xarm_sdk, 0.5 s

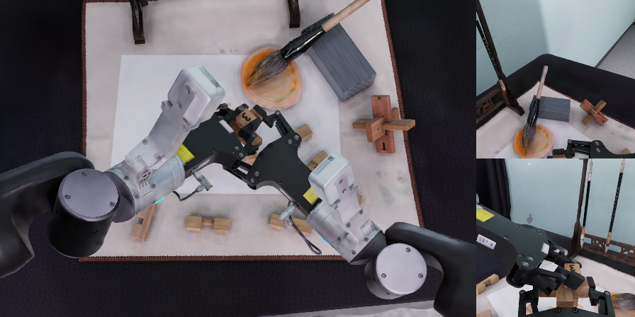R 412 -5 140, 73 68 0, 68 -73 1, 61. L 421 -6 163, 57 -65 -50, -76 -65 -4, 17. Camera 143 -5 860, 31 1 -95, -3 -100 -2
right.set_servo_cartesian([412.2, -4.8, 140.0, 52.3, -89.6, 170.6])
right.set_gripper_position(736)
left.set_servo_cartesian([421.3, -5.6, 163.2, -175.9, -60.1, -53.3])
left.set_gripper_position(211)

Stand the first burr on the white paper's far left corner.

right.set_servo_cartesian([414.2, -8.5, 140.4, 70.2, -88.9, 170.4])
right.set_gripper_position(233)
left.set_servo_cartesian([420.3, -5.0, 163.4, -176.4, -59.2, -70.9])
left.set_gripper_position(0)
